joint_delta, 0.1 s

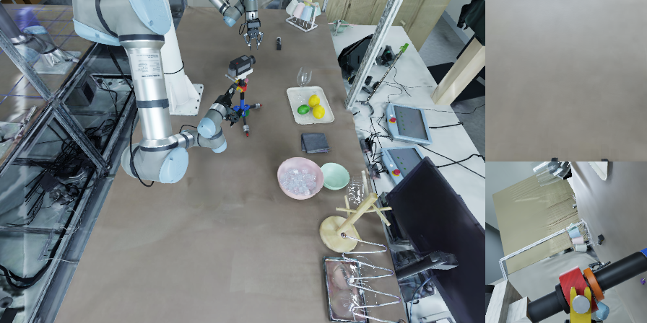R joints 19 -78 85 34 85 128, 344 -150 224, 32 95 -1, -41 13 -90, 18. L joints -49 -86 -93 -151 -127 16, 426 474 62, 11 -34 -93, -99 -15 -6, 42. Camera 439 -1150 1009, -3 58 -82, 100 6 0

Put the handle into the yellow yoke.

R496503491511495443482 L411421487842498742499
